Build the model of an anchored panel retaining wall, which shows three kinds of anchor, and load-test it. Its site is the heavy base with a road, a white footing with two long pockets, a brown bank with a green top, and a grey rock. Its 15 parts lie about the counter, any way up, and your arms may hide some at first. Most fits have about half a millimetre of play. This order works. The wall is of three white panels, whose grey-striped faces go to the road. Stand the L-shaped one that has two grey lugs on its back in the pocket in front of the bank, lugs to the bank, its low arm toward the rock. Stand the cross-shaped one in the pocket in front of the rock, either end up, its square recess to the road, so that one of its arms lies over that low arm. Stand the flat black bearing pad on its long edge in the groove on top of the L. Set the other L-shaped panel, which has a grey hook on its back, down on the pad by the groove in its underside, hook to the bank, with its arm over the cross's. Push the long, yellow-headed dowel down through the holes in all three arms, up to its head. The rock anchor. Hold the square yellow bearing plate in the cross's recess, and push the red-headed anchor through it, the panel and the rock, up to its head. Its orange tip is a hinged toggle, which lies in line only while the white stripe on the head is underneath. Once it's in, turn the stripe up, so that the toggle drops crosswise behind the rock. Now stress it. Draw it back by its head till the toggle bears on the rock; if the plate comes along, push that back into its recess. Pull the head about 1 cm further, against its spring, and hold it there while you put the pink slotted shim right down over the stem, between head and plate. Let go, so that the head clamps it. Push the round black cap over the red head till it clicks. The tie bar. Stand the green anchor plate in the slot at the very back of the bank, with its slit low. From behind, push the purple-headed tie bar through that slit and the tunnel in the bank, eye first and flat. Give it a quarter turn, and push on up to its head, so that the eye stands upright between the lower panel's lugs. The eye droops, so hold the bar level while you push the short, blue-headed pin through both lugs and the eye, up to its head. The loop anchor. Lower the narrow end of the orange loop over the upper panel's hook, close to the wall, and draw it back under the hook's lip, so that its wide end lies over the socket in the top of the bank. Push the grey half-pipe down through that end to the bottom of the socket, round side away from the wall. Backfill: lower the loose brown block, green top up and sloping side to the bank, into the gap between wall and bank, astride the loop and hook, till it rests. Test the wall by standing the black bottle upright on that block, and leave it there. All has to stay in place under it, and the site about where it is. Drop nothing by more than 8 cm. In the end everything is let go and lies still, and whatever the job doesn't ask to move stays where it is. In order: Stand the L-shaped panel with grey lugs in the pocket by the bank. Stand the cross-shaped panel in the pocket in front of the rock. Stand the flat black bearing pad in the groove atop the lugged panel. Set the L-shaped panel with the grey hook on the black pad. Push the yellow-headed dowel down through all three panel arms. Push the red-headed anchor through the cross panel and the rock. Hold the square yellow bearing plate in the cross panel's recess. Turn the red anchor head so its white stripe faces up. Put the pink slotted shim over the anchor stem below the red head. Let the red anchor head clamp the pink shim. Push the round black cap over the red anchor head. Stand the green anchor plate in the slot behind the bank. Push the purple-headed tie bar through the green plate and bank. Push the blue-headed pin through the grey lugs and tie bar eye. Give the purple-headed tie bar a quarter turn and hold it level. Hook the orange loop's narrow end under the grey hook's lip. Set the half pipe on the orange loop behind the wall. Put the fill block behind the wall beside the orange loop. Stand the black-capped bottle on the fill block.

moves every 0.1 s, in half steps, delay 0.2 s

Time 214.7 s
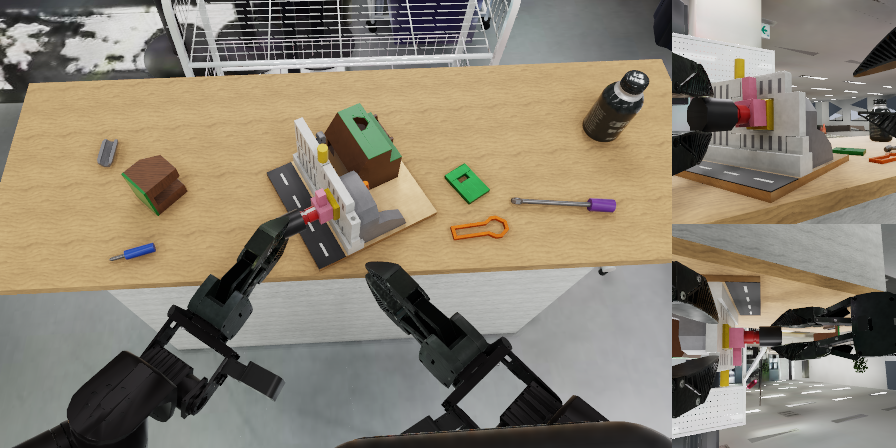C563 R511657315436509576496400509033e628624251 L484661334554497584501600503029e396622225

L512504505
L512504505
L512504505
L508504503
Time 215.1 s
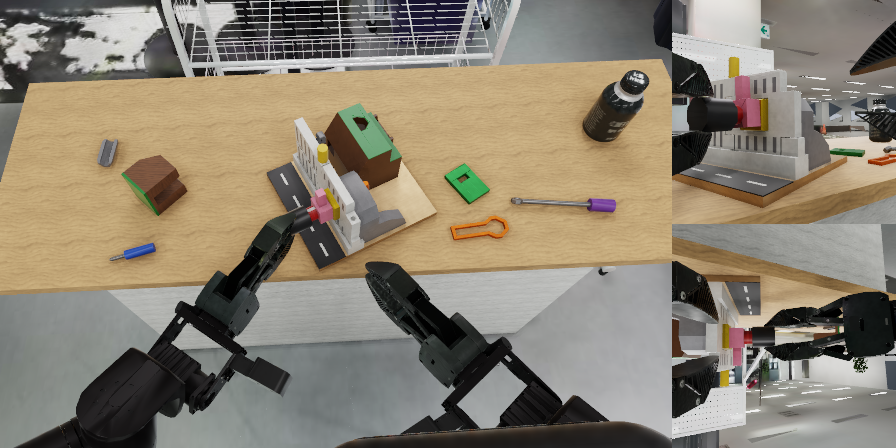C563 R511657315436509576496400509033e628624251 L486661335554497584501600503029e398623226

L506504502
L506504502
L506504502
L506504500
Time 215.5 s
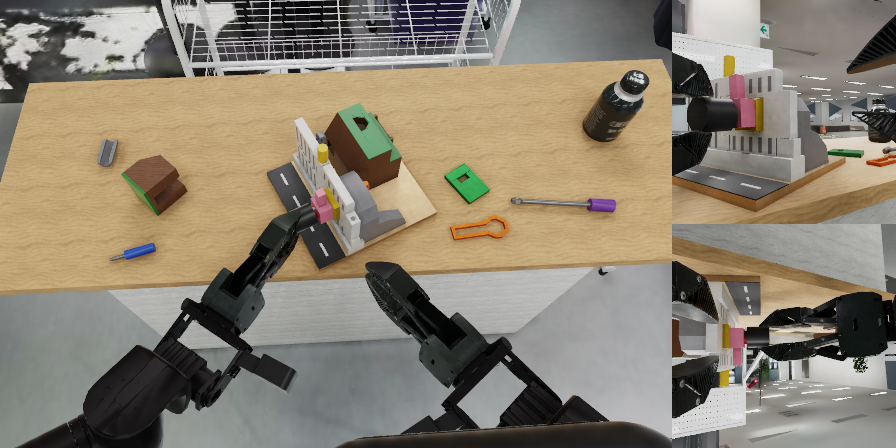C563 R511657315436509576496400509033e628624251 L488661336554497584501600503029e399625227

L500500500
hold
hold
hold
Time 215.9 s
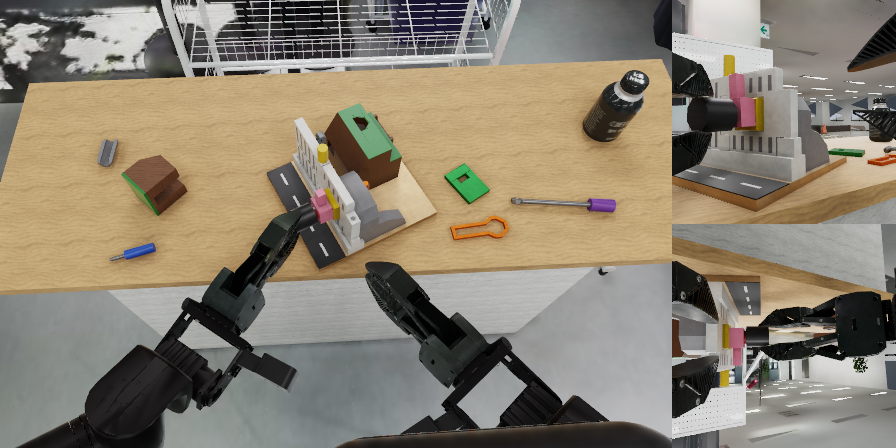C563 R511657315436509576496400509033e628623251 L488661337553497585500600503029e399625227

hold
R504500506501492488500 L500500500500500500518
R509500511499486478500 L500500500500500500518
R524494528502478468506 L500500500500500500516
R534494536503472460506 L500500500500500500507
R550490557505470452511 L493500487
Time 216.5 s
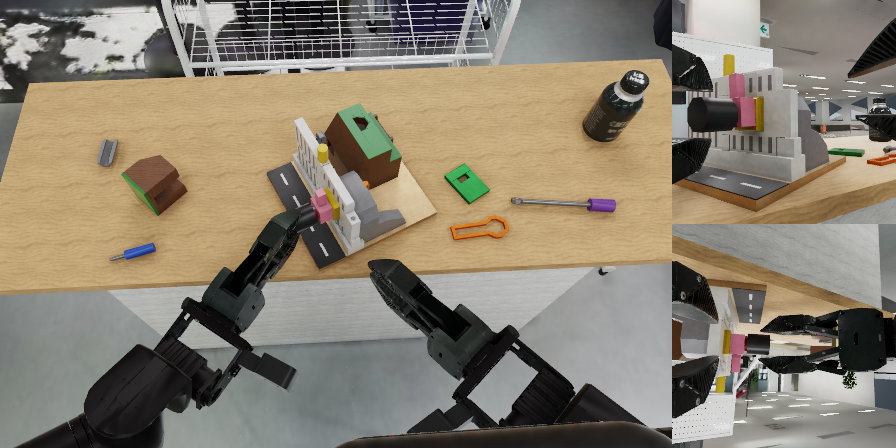C563 R513658316431518571484402509034e632617252 L488661337553497584500600503041e399624227

R556490566505468448509 L485502477
R565488576508468446511 L478506464
R567490579508466446508 L477504458
R571490583506466446510 L477498458498492500500
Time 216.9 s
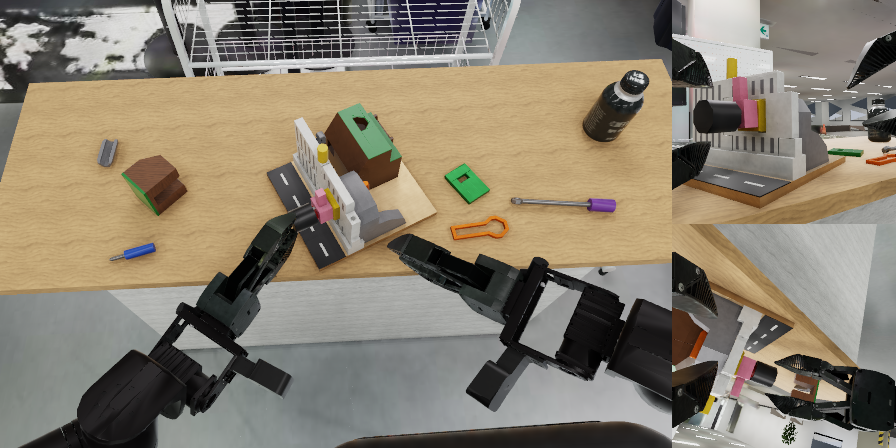C563 R522659324427543553450414501044e639599253 L486661334554497584500600503045e397623225

R569492585506468444507 L478490462496484502500
R567494585506468446510 L492486471496484500500
R567498581506466446508e443478580 L499486482496484500500
R569502583506468446508e428476585 L503494490498490500500
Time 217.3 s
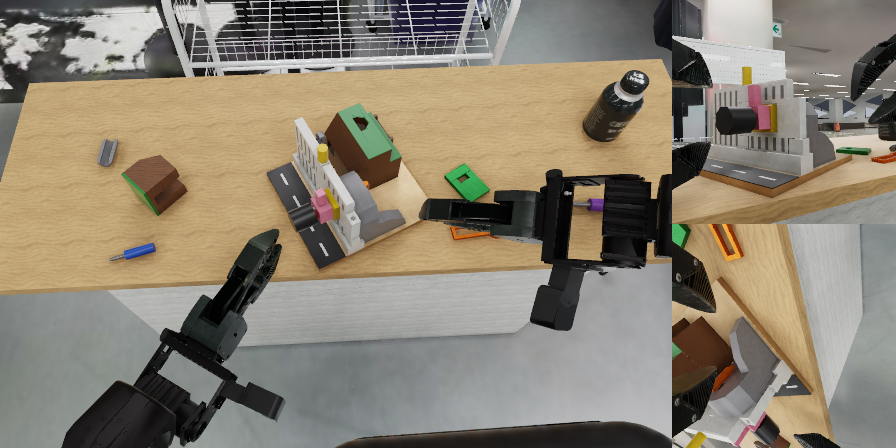C563 R535660337438570535422440482055e636590262 L480659327547498588499600502045e394619221

R563506580503468448505 L505498492
R555514574503468448500 L500504496
R550520567503470448500 L500504496
R533526548501476458500 L500504496
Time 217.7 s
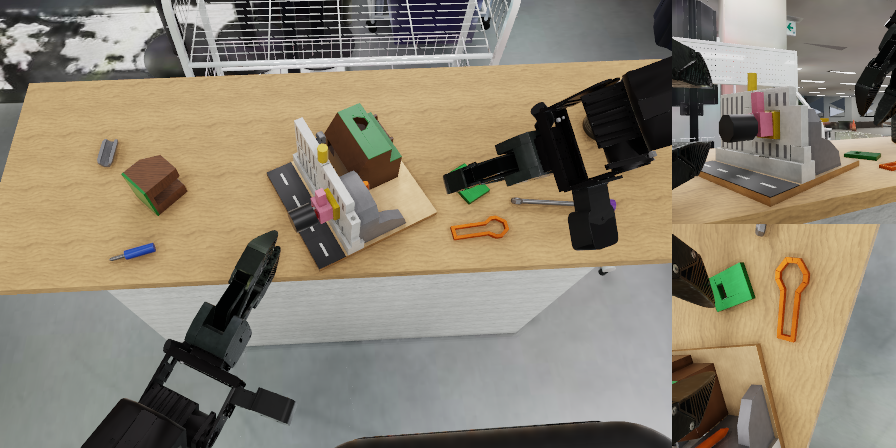C563 R549663352462589524413474458063e621584279 L480657326541499591499600501045e395621220

R520530535500482468500 L500504496
R511522519501490482500
R502504504
R504498502
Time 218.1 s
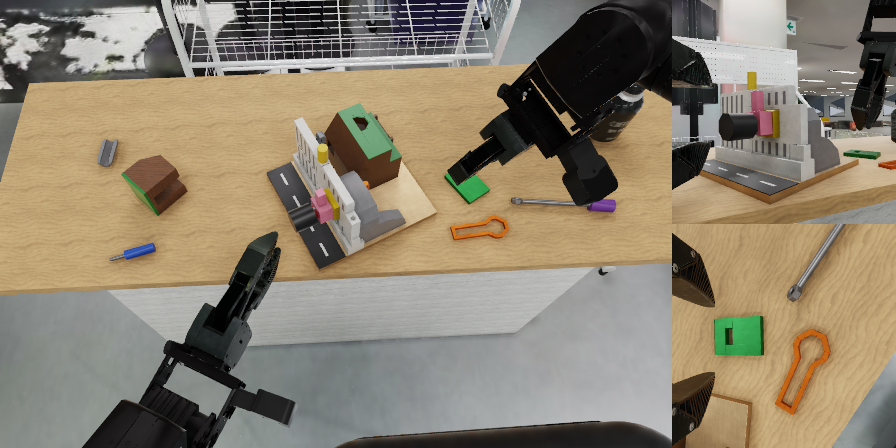C563 R554669360484597521417498444063e604580290 L480658326541499591499600501045e395621219

R502496502
hold
hold
hold
hold
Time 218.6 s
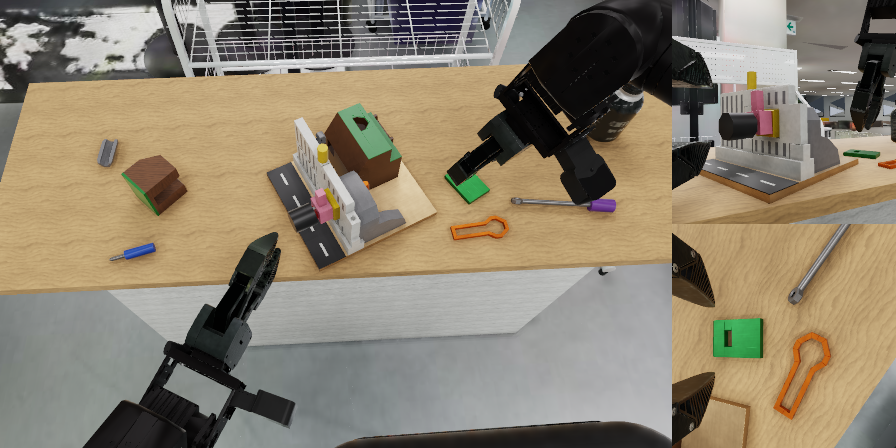C563 R555669361485597521418499443063e603580291 L480658326541499591499600501045e395621219

hold
R498518504
R495534508
R494532502
R496526502
R496524506
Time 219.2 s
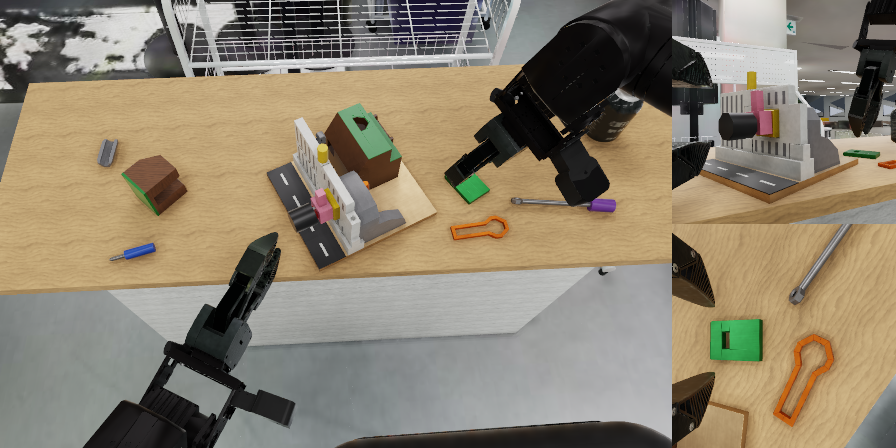C563 R554673362486597521418500443063e602581291 L480658326541499591499600501045e395621219

R496526502
R496520502
R496512502
R496512502
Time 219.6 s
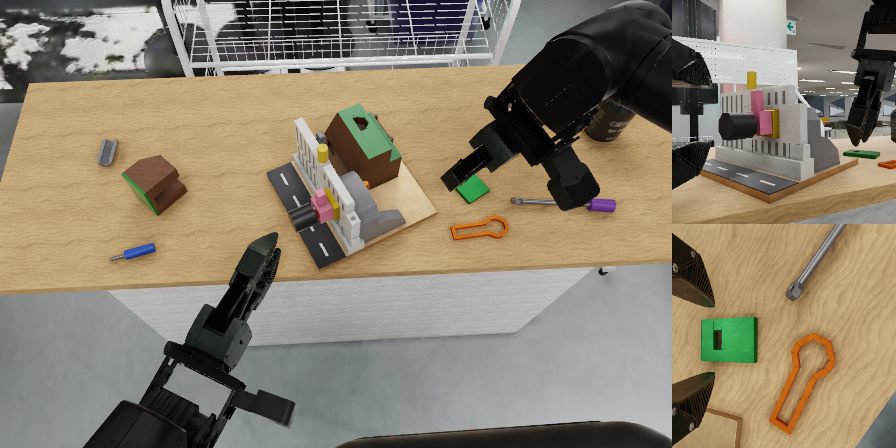C563 R554677363486597521418500443063e600583292 L480658325541499591499600501045e395621219

R496516502
R496518500
R498516500
R498508500498500502460
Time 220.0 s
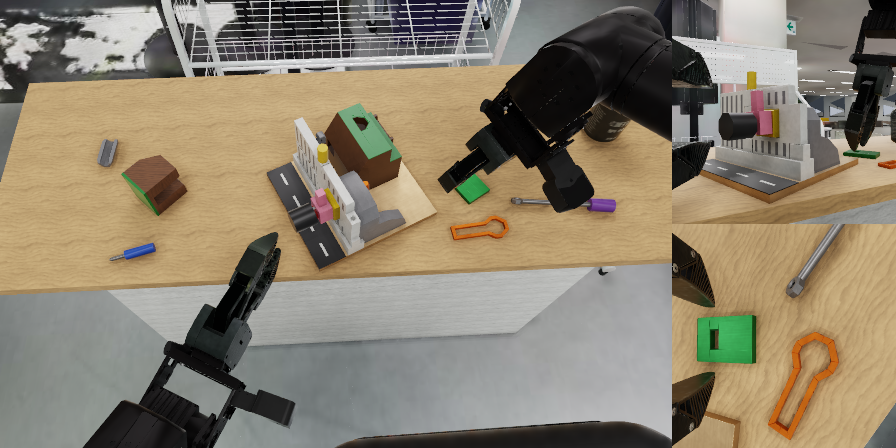C563 R553679363486597521418500443063e599584292 L480658325541499591499600501045e395621219

R498504500498500502460
R500502500500500500460
R500502500500500500460
R500502500500500500460
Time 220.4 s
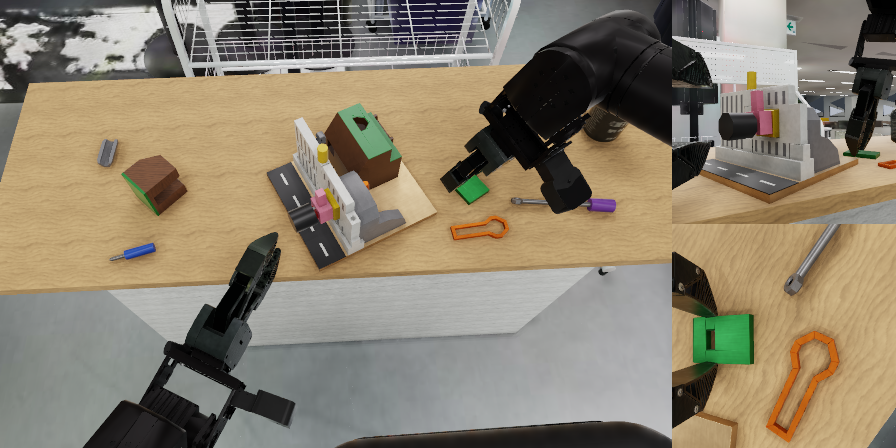C563 R553680363485597520418499443043e598585292 L480658325541499591499600501045e395621219

R500502500500502500460
hold
hold
hold
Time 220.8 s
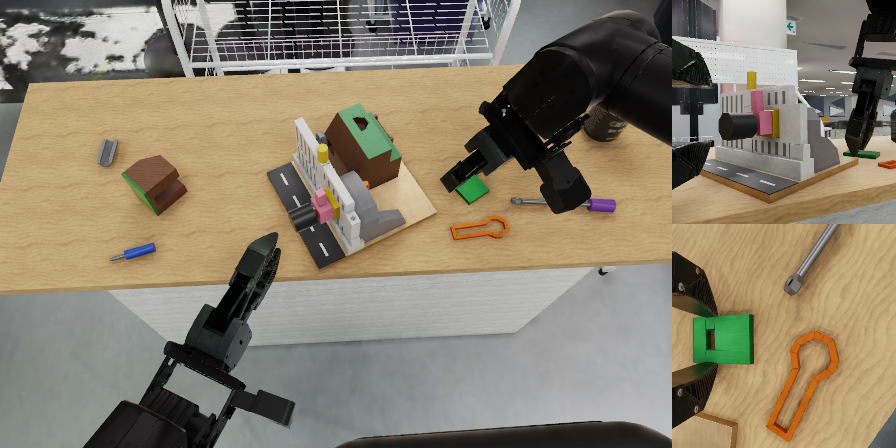C563 R553680363485597521418499443043e598585292 L480658325541499591499600501045e395621220

hold
R500480500 L502492502509504515500
R500458500 L504486504518508529500
R484426501495508516490 L505472512527510544500
R468410502490518529490 L511458515534510554500
R454402503486532537490 L515444521540512563506
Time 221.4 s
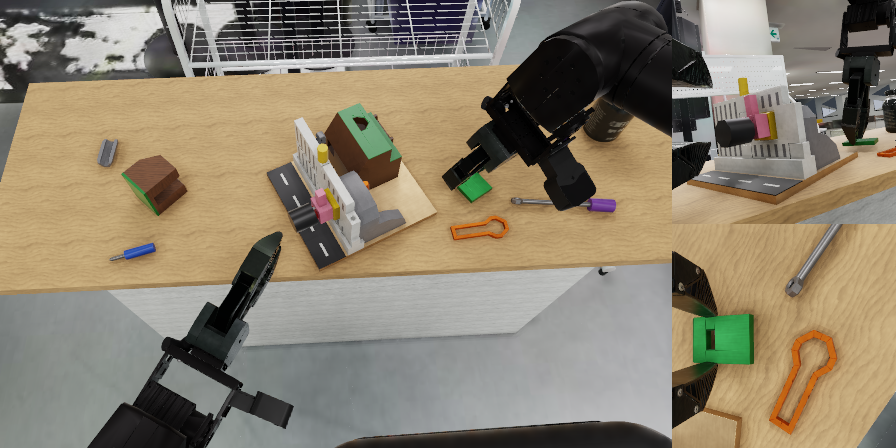C563 R552676362484597519417497444043e599583292 L482655326546497589484598511045e394619220

R442398500481540539490 L518438523542514567506
R436402500477546539490 L518430527544514569507
R434408502472550536490 L522430530546514569505
R432418497466554532490 L524424534546514569506
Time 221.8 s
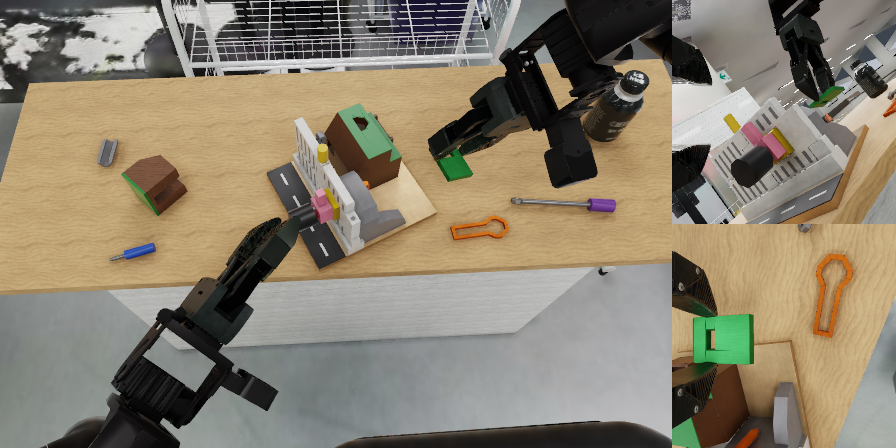C563 R540656361462591513411467468043e600580292 L486644329557496582446573541050e392614224

R432426495460554527490 L524424534546514569500
R431432487454552525490 L528420534548516569505
R431436485452550525490 L532422538548516569500
R437440486452544523490 L535426542546514567500
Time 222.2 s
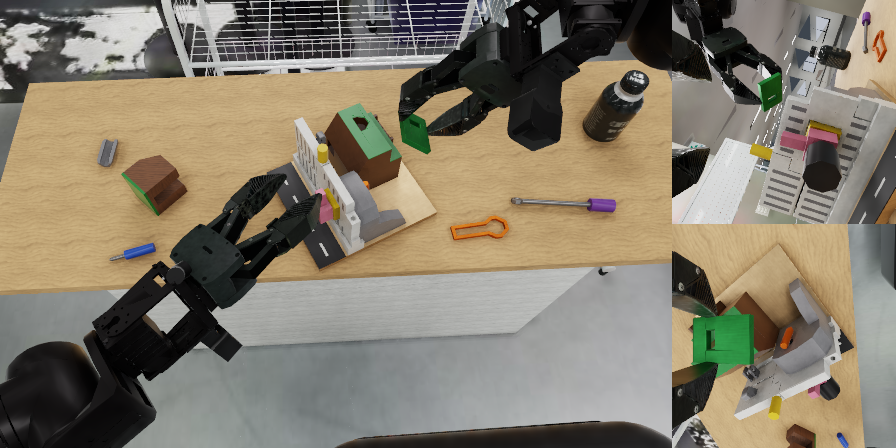C563 R525639360445583508419444516043e603580291 L492630334567503574427521565056e390606229

R443444486451538521490 L539430543544514563500
R458458491459530517490 L541448541537514553500e522510556
R472472494469520514490e498514502 L539466541531510542500e526518556
R488488495484510507490e500514500 L520482525517504521500
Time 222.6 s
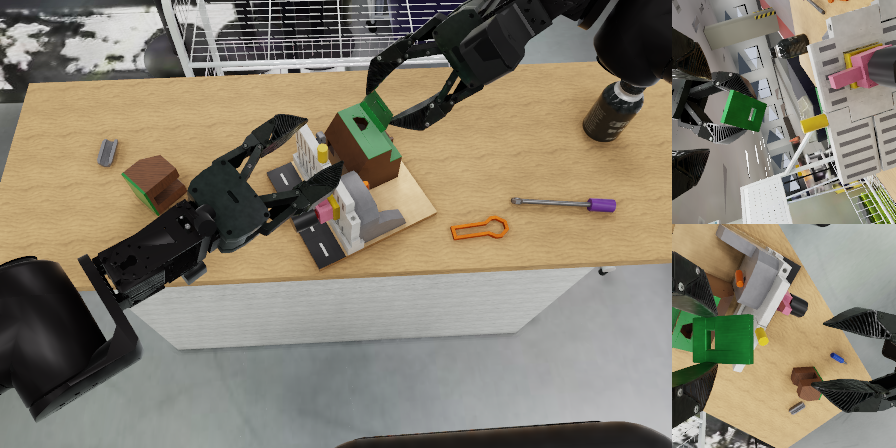C563 R513628358433574500440446560043e604580290 L500619341571514569439465571058e391602238

R492494497 L503490510
R496492498 L498498504
R498494498
R498494498
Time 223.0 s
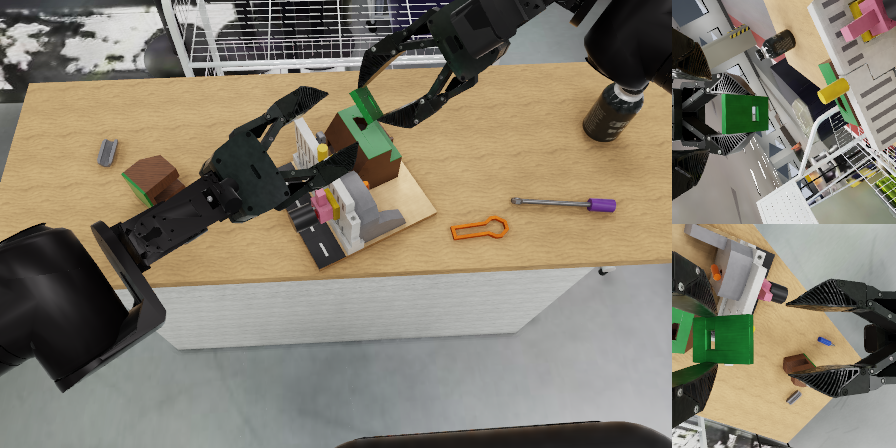C563 R511626358430571497447451569043e604582290 L504616345571517568447450568058e394604244

R498494498
R498494500
R500496500
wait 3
L507506511
L513512521500502498500
L511512517
L509510515
